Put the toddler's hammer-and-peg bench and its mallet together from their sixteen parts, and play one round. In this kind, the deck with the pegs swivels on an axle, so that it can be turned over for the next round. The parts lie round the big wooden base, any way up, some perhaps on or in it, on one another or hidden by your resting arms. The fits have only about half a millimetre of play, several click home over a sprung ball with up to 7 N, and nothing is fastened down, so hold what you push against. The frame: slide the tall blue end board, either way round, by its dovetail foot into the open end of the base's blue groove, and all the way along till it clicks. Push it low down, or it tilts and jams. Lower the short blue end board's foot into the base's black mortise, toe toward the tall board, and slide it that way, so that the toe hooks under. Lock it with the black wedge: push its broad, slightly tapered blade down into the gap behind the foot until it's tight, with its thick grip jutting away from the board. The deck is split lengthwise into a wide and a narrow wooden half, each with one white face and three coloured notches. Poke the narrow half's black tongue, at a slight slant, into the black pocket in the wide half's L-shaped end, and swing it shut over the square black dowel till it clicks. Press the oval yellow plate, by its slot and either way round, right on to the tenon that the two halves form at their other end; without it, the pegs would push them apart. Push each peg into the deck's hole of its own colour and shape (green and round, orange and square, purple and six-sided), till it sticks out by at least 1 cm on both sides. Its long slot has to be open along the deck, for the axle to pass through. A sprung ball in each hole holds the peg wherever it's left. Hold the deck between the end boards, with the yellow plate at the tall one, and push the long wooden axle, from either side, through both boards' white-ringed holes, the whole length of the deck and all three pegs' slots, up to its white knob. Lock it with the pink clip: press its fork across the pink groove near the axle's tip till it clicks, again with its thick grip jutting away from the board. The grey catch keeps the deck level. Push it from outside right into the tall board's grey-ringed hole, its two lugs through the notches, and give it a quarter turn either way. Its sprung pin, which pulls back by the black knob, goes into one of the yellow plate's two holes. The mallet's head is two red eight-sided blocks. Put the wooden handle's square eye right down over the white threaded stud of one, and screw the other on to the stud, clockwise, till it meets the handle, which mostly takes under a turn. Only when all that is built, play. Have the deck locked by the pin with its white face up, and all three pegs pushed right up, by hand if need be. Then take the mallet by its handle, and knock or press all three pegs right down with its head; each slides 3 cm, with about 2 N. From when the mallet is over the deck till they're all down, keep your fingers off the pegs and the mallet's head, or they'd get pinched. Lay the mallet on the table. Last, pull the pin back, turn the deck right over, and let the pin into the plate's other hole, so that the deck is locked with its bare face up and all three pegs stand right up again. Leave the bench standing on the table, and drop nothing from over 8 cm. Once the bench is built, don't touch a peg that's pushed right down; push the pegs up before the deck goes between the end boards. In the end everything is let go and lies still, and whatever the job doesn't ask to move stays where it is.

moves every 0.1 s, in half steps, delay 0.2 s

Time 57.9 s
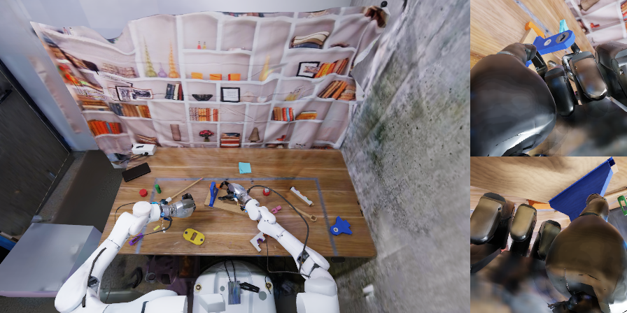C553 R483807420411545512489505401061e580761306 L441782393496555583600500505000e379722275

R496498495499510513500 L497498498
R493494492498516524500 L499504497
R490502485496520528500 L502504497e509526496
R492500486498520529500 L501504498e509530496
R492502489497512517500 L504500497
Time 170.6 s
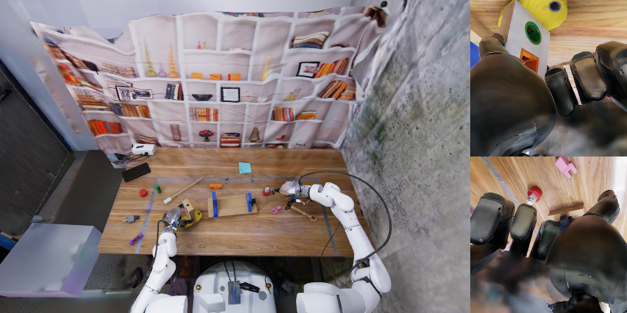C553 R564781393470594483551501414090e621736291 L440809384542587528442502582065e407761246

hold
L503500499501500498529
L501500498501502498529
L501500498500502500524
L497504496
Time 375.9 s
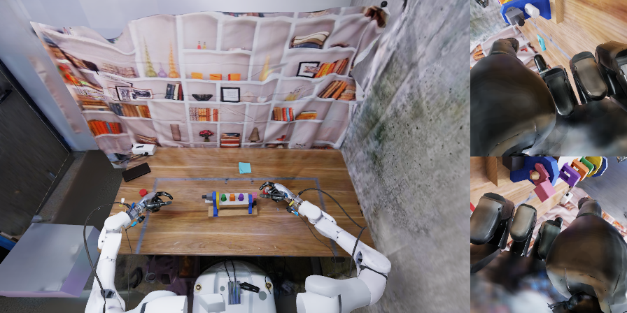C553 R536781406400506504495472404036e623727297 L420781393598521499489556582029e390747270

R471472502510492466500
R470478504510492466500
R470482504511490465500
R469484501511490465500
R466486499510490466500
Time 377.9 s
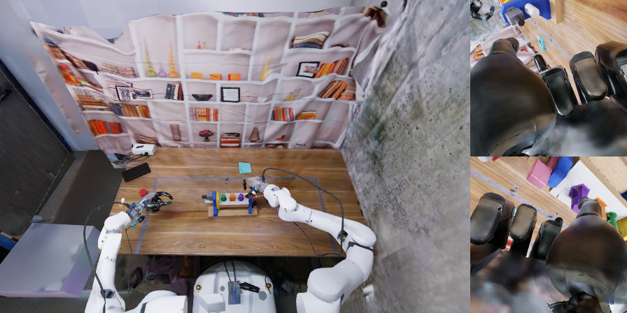C553 R517784407449586498504499400036e612720319 L420781393598521499489556582029e390747270

hold
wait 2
R491512500
R484522500
R483526497498500499500
R488526498
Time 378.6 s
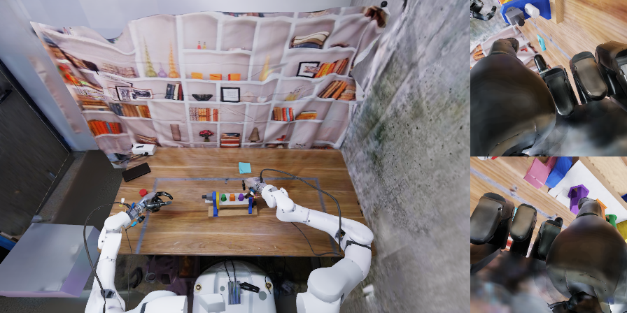C553 R515786407450586498504500400036e611721321 L420781393598521499489556582029e390747270

R489520499
R490520497
R494514499
R495514497
R494514499
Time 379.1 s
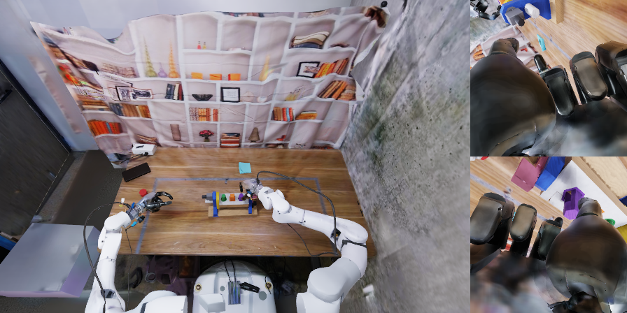C553 R513790407450587497504499400036e608723322 L420781393598521499489556582029e390747270

R492516498
R494512499
R497506498498500499481
R498504499498500499481
R500502500500500500492
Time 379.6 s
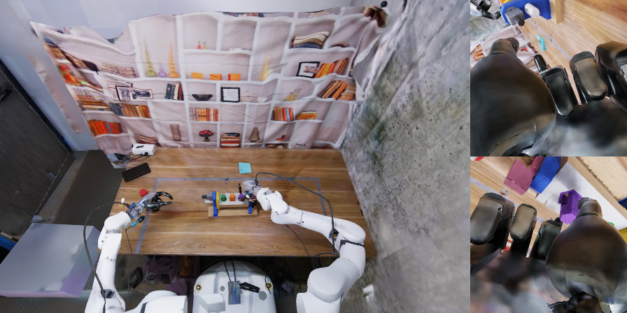C553 R511792406450587497504499400028e607724323 L420781393598521499489556582029e390747270

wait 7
R499496502
R500494504
R500490504
R499488506502500501500
R497488505
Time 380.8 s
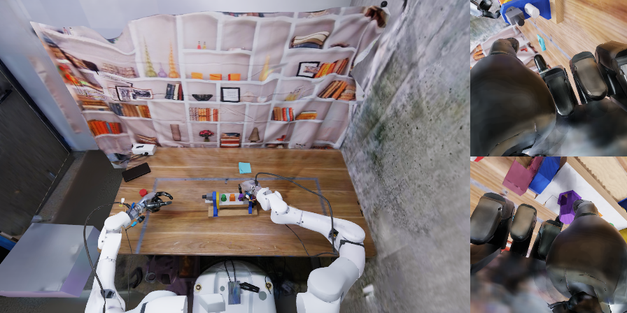C553 R511793406450587497504498400023e607724323 L420781393598521499489556582029e390747270

R497490505
R497492505
R499492506
R499492506
R497492505
R498494503
R498494503
R500494504
R500496504
R498496503
R499496502
R499496502
R499496502
R499496502502500501514
R499496502502500501514
R500500500500500500507
R504516489
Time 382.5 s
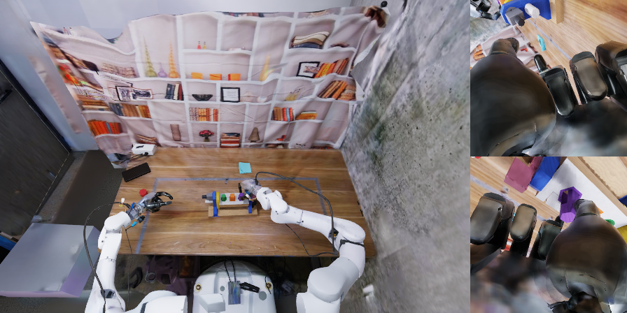C553 R511789409449586499504502400031e607724323 L420781393598521499489556582029e390747270

R504516489
R502512492
R502508497
R502506497
hold
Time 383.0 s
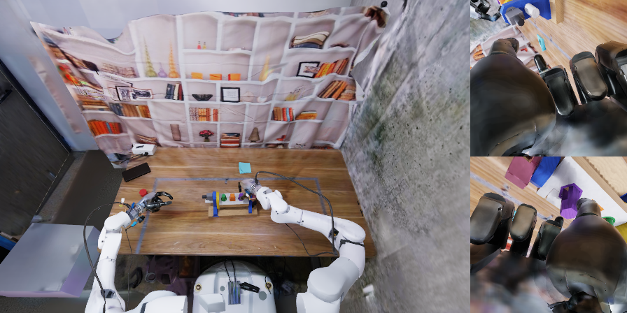C553 R511791407450586498504500400031e607723323 L420781393598521499489556582029e390747270

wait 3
R502478497
R503456495
R486434501508492502505
R469428506513482505505
R470462504508490502500
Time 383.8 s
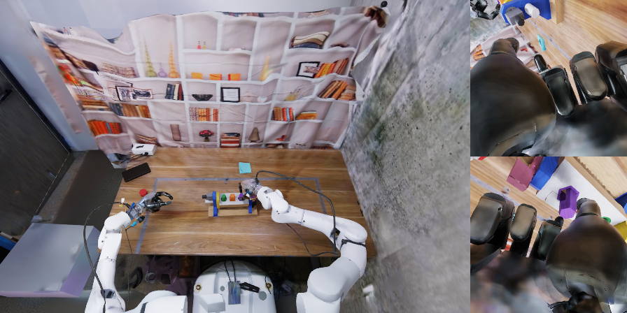C553 R510784406449586497508501400034e607722323 L420781393598521499489556582029e390747270

R483492506501504498500
R484510500498506499500
R484510500498504499500
R487510502498506499500
R488510500498506499500
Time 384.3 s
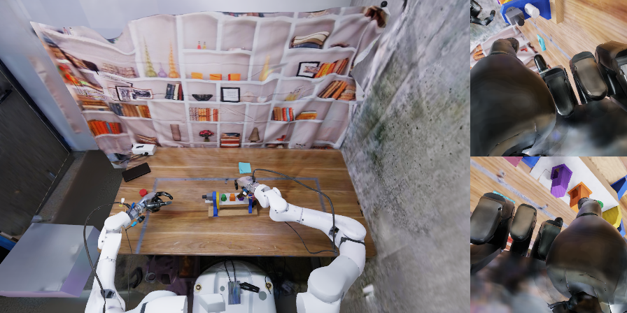C553 R506782406449586498507502400035e606721325 L420781393598521499489556582029e390747270

R487510499499506497500
R491506500
R494502499
R498496503
R500496504
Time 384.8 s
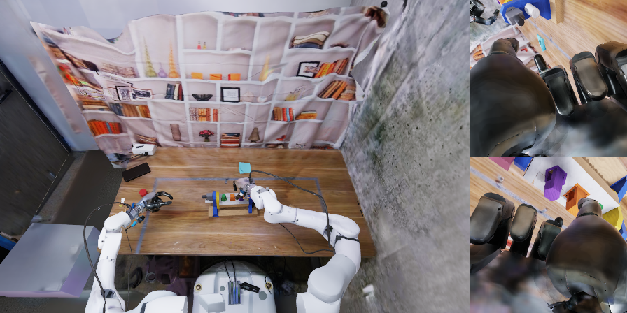C553 R504785406451587499503500400035e602723327 L420781393598521499489556582029e390747270

R500496504
R498496503
R498496503
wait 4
R493514501497500501500
R487524502496498503500
R487530499495498502500
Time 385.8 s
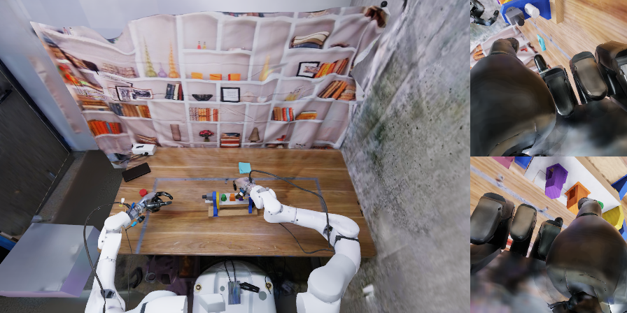C553 R504785407451587499503500400035e602723327 L420781393598521499489556582029e390747270

R489526499
R489520499
R491520495
R495514497
R493514496
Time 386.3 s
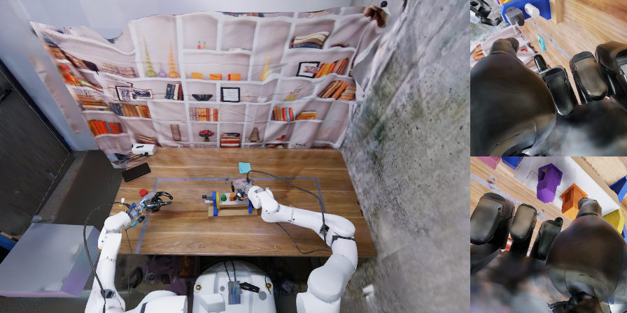C553 R501790407450587497504498400035e599725328 L420781393598521499489556582029e390747270

R492514498
R493518496
R495514497
R497508496499500502482
R499504497499500502482
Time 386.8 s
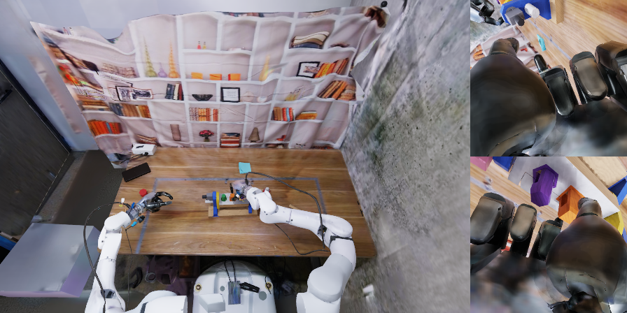C553 R500792407450587497504498400035e598726328 L420781393598521499489556582029e390747270

R501502498500500500492
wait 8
R502498501
R501496503
R500492504
R497490505
R497490505
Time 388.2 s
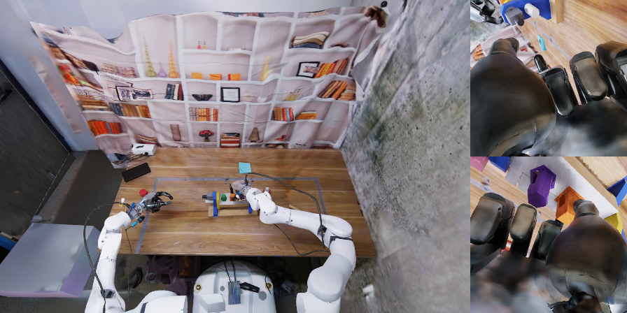C553 R499792407450586496504498400023e598727328 L420781393598521499489556582029e390747270

R495492504
R495492504
R495492504
R495492504
R496494503
R498494503
R498494503
R498494503
R498496503
R499496502
R499496502
R499496502502500501514
R499496502502500501514
R500498500502500501507
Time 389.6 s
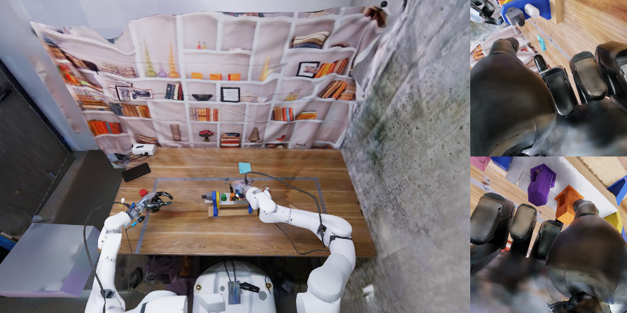C553 R499792407450586496504498400026e598726329 L420781393598521499489556582029e390747270

R504512493
R504514493
R501512494
R502508497
hold
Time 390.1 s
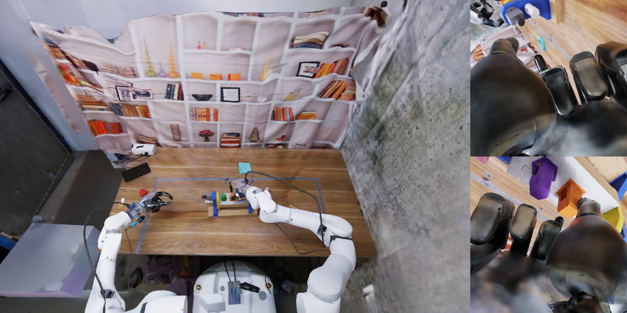C553 R499791407449586497504499400032e598726329 L420781393598521499489556582029e390747270

hold
hold
R502478497
R503456495
R482442499500500491500
R460440505500498479500
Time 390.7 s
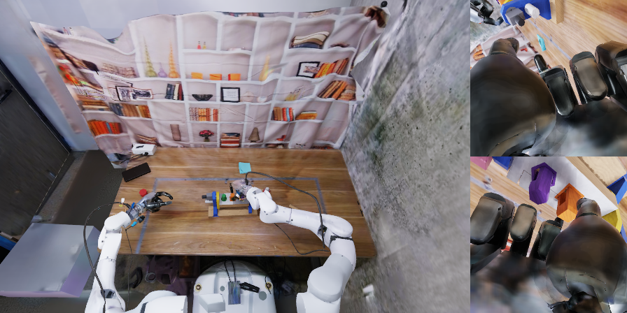C553 R500789406450586496504498400032e596725330 L420781393598521499489556582029e390747270

R453468501499496481500
R468492505502498488500
R486512501500500491500
R485512498499498493500
R486508501501498494500
